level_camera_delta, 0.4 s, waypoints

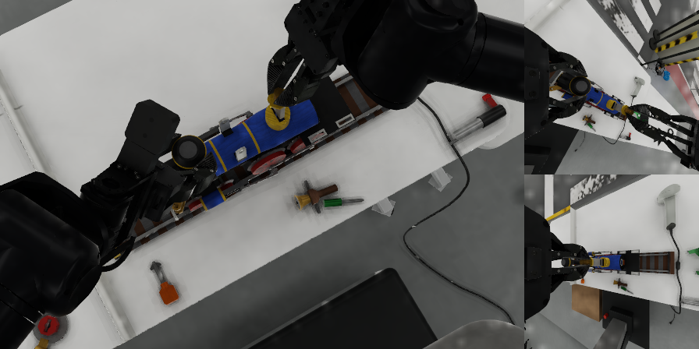R 27 843 297, -32 93 -18, 49 0 -87, 13. L -102 898 226, 30 81 50, 86 0 -51, 49. Camera 1101, 0 98 21, 100 0 0

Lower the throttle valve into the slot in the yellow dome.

R502507499499501501487 L500500500500500500456
